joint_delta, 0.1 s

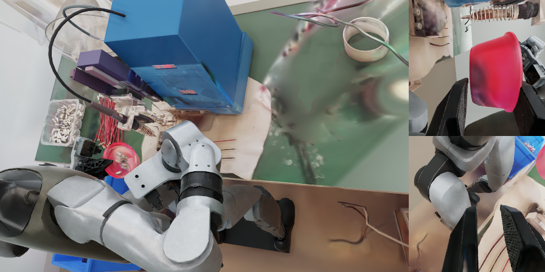R joints 37 -81 -17 -31 17 -38 71, 60 -148 127, -28 62 -73, 75 62 23, 19. L joints 25 27 2 -24 -78 65 -40, 101 23 100, 28 -96 1, -5 -1 100, 35. Camera -3 -550 722, 23 47 -85, 11 -88 -46

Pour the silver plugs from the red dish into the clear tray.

R500500500500500500500501 L527521541496486491477493
